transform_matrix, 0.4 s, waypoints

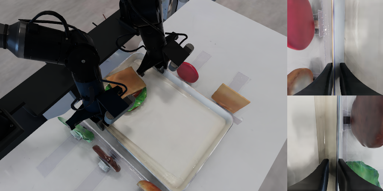R 252 -90 74, 22 -22 -95, -1 -98 22, 9. L 256 152 75, 13 18 -97, -1 -98 -18, 8. Camera 444 -132 544, -32 33 -89, 75 67 -2
right matrix: 0.975 -0.009 0.224 0.252 0.040 -0.975 -0.217 -0.090 0.220 0.221 -0.950 0.074; gripper: 0.009
left matrix: 0.991 -0.008 0.132 0.256 -0.032 -0.983 0.180 0.152 0.128 -0.183 -0.975 0.075; gripper: 0.008

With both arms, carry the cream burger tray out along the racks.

right matrix: 0.972 0.018 0.233 0.172 0.070 -0.974 -0.214 -0.089 0.223 0.225 -0.949 0.078; gripper: 0.000
left matrix: 0.991 0.012 0.132 0.169 -0.012 -0.983 0.183 0.152 0.132 -0.183 -0.974 0.079; gripper: 0.000
